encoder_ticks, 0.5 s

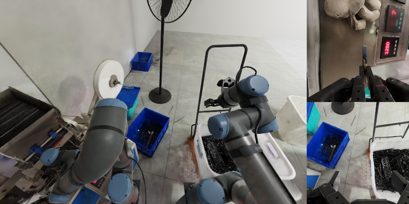R joints -72 -54 -112 -76 82 16, 376 -281 1113, 48 0 -88, -1 -100 -1, 87. L joints 6 -86 -143 -40 90 112, 94 560 723, 0 -1 -100, -28 -96 0, 7. Camera -118 43 1648, 69 4 -72, 5 -100 -1
1225,1433,769,1184,2981,2225,87,2120,1066,417,1588,3068,3322,7

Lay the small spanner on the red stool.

1225,1433,769,1184,2981,2225,88,2253,1175,423,1476,3069,3394,0
